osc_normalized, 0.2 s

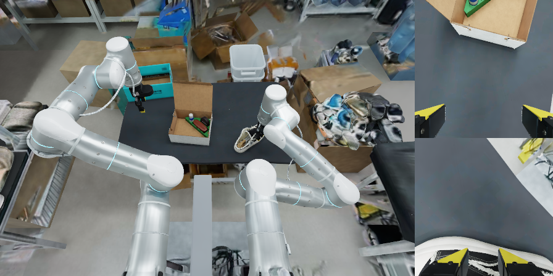R 615 -318 94, 1 0 -100, -75 67 -1, 32. L 739 392 270, 0 0 -100, -99 -12 0, 85. Camera -117 -18 1266, 53 2 -85, 0 -100 -2

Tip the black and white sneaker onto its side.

[0.026, 0.024, -0.048, 0.000, 0.000, 0.000, 0.27, 0.000, 0.000, 0.000, 0.000, 0.000, 0.000, -0.99]
